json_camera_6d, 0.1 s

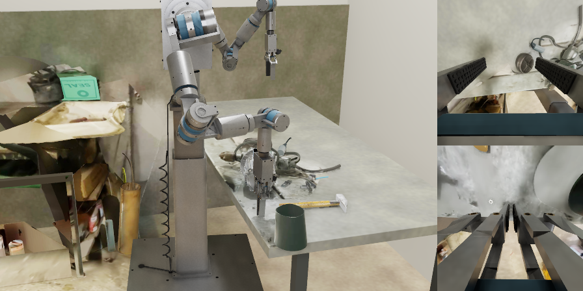R 149 236 1772, -2 94 34, 30 33 -89, 6. L 253 -327 2449, 3 95 33, 12 32 -94, 93. Base. Camera 857, 0 -94 -34
{"right": {"position": [0.149, 0.236, 1.772], "rotation": [0.953, -0.089, 0.288, 0.301, 0.331, -0.894], "gripper": 0.006}, "left": {"position": [0.253, -0.327, 2.449], "rotation": [0.992, -0.067, 0.104, 0.120, 0.319, -0.940], "gripper": 0.093}, "base": [0.000, 0.000, 0.000]}

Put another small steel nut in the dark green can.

{"right": {"position": [0.158, 0.200, 1.742], "rotation": [0.953, -0.067, 0.294, 0.299, 0.332, -0.895], "gripper": 0.000}, "left": {"position": [0.253, -0.327, 2.449], "rotation": [0.992, -0.067, 0.105, 0.121, 0.319, -0.940], "gripper": 0.093}, "base": [0.000, 0.000, 0.000]}
